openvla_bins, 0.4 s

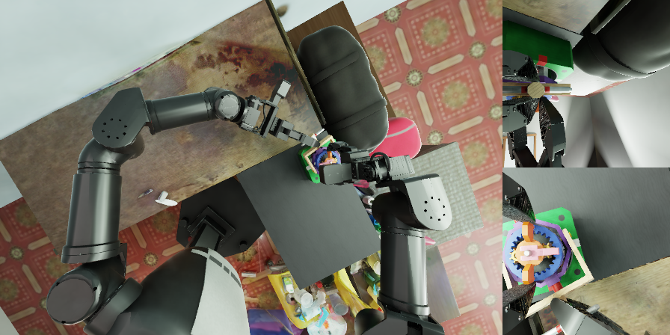R 265 -18 709, -15 -9 99, -15 -98 -11, 76. L 216 -81 701, 90 30 33, 22 34 -91, 18. Camera 819, 0 11 -99

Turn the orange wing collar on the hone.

127 128 129 128 129 128 251 128 128 128 128 128 128 0
